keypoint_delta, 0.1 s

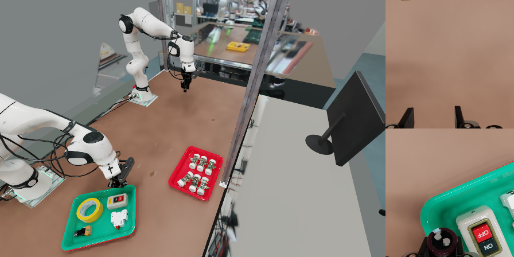R -364 841 428, 8 100 -5, -19 -4 -98, 29. L -37 661 1089, -1 100 0, -43 0 -90, 46. Camera 968, 1 70 71, 100 -2 0

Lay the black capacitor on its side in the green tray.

R508489455469499484483502541 L500500500498500496502500504
